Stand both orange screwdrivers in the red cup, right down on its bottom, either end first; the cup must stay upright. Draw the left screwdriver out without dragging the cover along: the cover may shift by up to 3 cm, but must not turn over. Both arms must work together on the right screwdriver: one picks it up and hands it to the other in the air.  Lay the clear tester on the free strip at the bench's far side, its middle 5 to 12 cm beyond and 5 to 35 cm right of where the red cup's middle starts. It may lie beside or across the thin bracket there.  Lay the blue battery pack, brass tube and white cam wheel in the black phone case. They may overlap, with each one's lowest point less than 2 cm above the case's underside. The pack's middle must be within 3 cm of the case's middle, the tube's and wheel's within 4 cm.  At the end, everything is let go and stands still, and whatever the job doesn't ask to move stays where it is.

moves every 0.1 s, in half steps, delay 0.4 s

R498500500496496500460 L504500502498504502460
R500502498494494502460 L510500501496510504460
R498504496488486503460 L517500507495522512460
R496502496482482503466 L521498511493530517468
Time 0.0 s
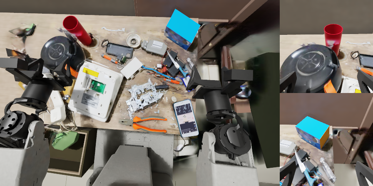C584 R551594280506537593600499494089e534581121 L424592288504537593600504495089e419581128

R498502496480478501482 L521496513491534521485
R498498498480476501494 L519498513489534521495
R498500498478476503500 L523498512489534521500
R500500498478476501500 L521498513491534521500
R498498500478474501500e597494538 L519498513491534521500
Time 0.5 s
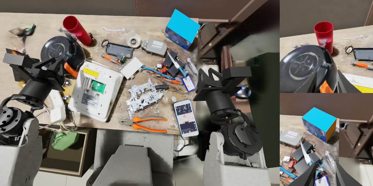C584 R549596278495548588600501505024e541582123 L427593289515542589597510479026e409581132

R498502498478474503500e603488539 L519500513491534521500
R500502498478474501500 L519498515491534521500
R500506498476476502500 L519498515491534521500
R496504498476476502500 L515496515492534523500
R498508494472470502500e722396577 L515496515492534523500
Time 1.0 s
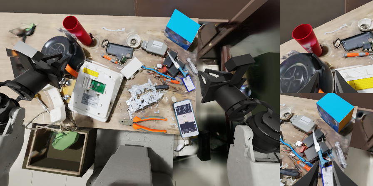C584 R547596277475563573596508526020e560581129 L433593291532554577584521450023e385578145

R501512492466466500500e733372597 L515496517491534521500
R501512490462460501500e738350618 L513496519491534521500
R503514488462456495500e729340631 L513494519491534521500
R509518485463452488500e716332640 L513492519493534520500
R515520485467448480500e700326645 L513492521493532520500
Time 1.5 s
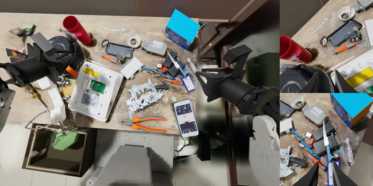C584 R544597277462571560591516539020e584575138 L439594293544567560560527425023e366571164

R521524485472446474500e682324646 L515494521493534520500
R527524484478444467500e662326645 L516494523491536521500
R531526484481442463500e640336641 L516496523492538523500e492464597
R537524487485442461500e615350633 L510502529492540523500e501466598
R539524489489442459500e593366624 L506510534490542525500e509470600
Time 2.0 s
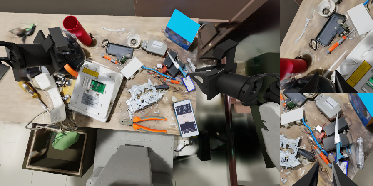C584 R540599276453577544582520553020e606562151 L444595294546579539532526409023e355561185

R538524491491442457500e574380617 L501518538490544525500e515472599
R538526491493440456500e560394612 L499522540490544525500e523476599
R534526492495438454500e547406609 L499524544488546525500e531480596
R532524494497436454500e537416608 L501526544488546525500e538484594
R530524494497436454500e529424606 L505526544490546525500e546488591
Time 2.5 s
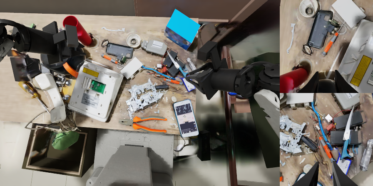C584 R537602273454585527569515570020e620548167 L447597297543588521504521402023e354556202

R528524496497434452500e521432605 L505524542490544525500e548488587
R524534498497436454500e511446600 L509530538491538521500e547490575
R520542501499438456500e502458596 L512534533493532517500
R516550505499448462500e496474582 L515542519497518508500
R513554507500460470500e491486569 L516544505498508502500
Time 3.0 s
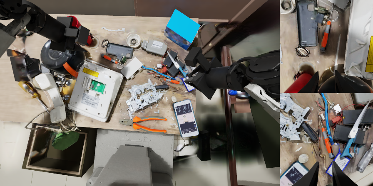C584 R537605271462591515553508584020e625540178 L445604302529596500469509405023e360552219

R507550512501470478500e488496553 L513548491
R497538514501482488500e486506537 L509544489496504502500
R489518517502494498500 L509534491e506502506
R491504511 L512522495e503496508
R492508503 L508514497
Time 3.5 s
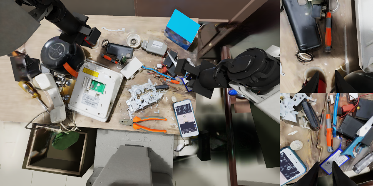C584 R540614270477597506531502595020e625536188 L447612308519598492452502412023e368552229

R496510502 L504508504
R494512500 L504514502
R494514500 L508518495
R492514501 L510520493
R492512499 L510516493
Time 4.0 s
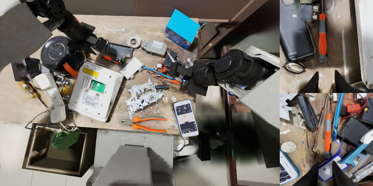C584 R539618271480598505526501597020e623537193 L448620306518598489451499413023e369553230

R494508496 L508512493
R496506496 L506510494
R496504498 L506508494
R496504498 L506506494
R496502498 L504506494
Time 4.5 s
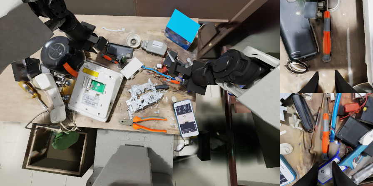C584 R539620272480598505526500597020e622538193 L448621307518598490452500412023e370553230

L502502498
hold
hold
hold
hold
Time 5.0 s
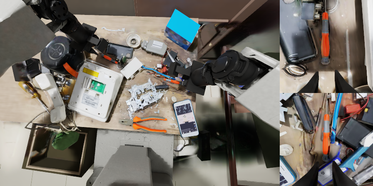C584 R538620272480598505526500597020e622538193 L449622307518598490451500413023e370554230

R496506502 L500508498
R494512502 L502514496
R490524503 L504528494
R488530501 L505536490
R492524501 L503528492
R494518500 L507518491
R496518502 L510512495
R498520504500502500500 L510512495
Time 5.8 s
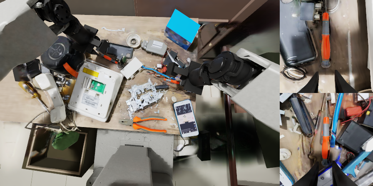C584 R537623273479598505526500597020e621540194 L449625306518598490451500413023e371554229

R496514500 L506508496
R498508498 L506508494
R500504500 L508506493
R500506502 L512506493
R500506502 L512504493
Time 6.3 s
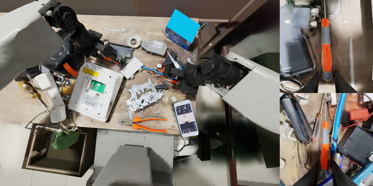C584 R536628273479598505526500597020e619543194 L451629305518598490450500413023e372556229

L508504493
Re504492506 L504502496
Re504492506
hold
hold
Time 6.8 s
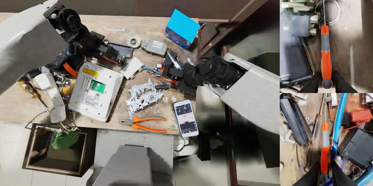C584 R535629273479598505526500596020e618544194 L453630304518598490451500413023e373557229

hold
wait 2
R502500500500500500479 L500500500500498500477
R502500500500500500479 L500500500500498500477
R500500502502500498487 L498502498500500500487
R500500502502500500487 L498502498500500500487
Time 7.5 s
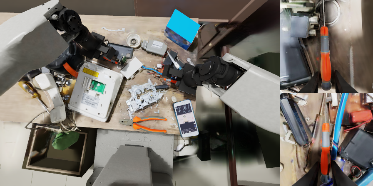C584 R535629273479598505526500597020e618543195 L453630303518598490451500413023e374557228

R500500500502500500487 L498500500500500500487
hold
hold
hold
hold
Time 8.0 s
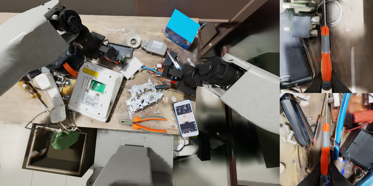C584 R535629273479598505526501596013e618543195 L453631304518598490452500412013e374557228

R500498496 L496496502502500502490
R500498494 L492494505502500504490
R497490488 L481482511507500512490
R495482484 L469470518511498519490
R493466490498500504490 L467446520516500529490
R496454496500502506490 L473424522520500533490
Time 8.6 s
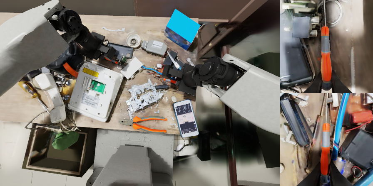C584 R535629273479598506526500596013e619543195 L453630304518598491452500412013e373557229

R490438507505504516490 L491396521522500533490
R485430509508504524490 L505380516524500532490
R477438510508502528490 L503384522526506530490
R470448508508502530490 L500394528528510528490e490428559
R461462515508504532490 L486412535528512528490e486422553
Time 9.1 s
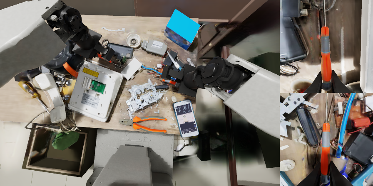C584 R533623272476597507526499596013e620541193 L447622304495600500452497412013e370552232

R453474517508504534490 L471416542530514530490e483420549
R447486520508504534490 L467408552534516532490e483422543
R443490522508502534490 L471406550534516530490
R443492522508502534490 L477412548532516528490
R444488526510504533490 L479422540528516526490
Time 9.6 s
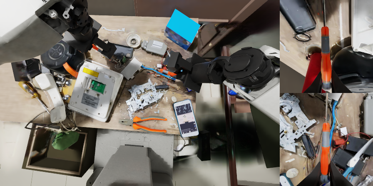C584 R526608277453587518530497595013e623539188 L446602307471594519446500416013e369540242

R444488528510504533490 L476430534526516526490e488438525
R444488526508502534490 L476430532526516526490e487440521
R442488526508502534490 L472420538530516528490
R444486528510504533490 L477412548532516526490
R463492517505502522490 L486442531519508515490
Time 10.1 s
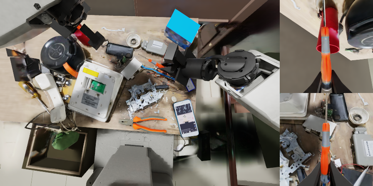C584 R513605284432568527534496594013e619546187 L439583317454576546434505425013e367527249

R467494512503502520490 L486454525517508515490
R465488518505502522490 L484458525519510517490
R467490518507502522490 L483466521517510517490e487500491
R467492514505502518490 L484470523515508511490e485522481
R473492510503500516490 L481486515513506511490e484536473
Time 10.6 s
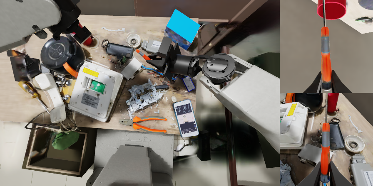C584 R501602290418546534537497593013e611555187 L434570323447555565425504434013e364514253

R477490512503500514490 L478506503507504512490
R485492513503502512490 L482514499505504510490
R485494509503502510490 L488498507507504508490e490532477
R488496503501500508490 L491488511506502504490e490540475
R488496505501500508490 L489496509506504506490
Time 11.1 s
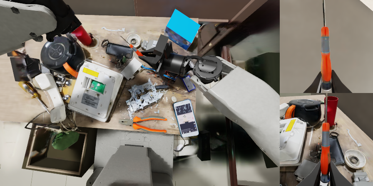C584 R494600294413532537539497592013e606560187 L430562328446538575419503441013e362514251

R488494507503500508490 L484516499503504508490
R488494507503500508490 L486508501503502508490e492532476
R490496503 L492492507e495528482
R496498500 L496496504
L496512496
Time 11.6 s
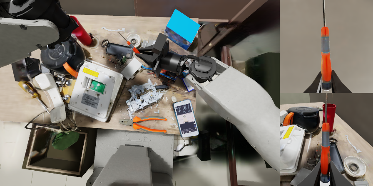C584 R492599296411525539540498592013e603563188 L428563329447531579417501444013e360520247

L496502500
R500496502 L496498504
L498498502
hold
hold
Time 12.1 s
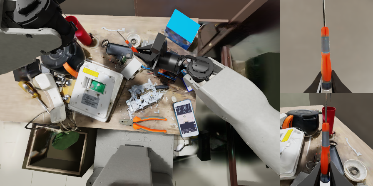C584 R490599296411523539540498592013e601564188 L427563329447529580417500445013e359524244

hold
L500516500
L500534500
L500560500e509548479
L502580494e514562473
L505594490e516566473
L503594488
L503574490
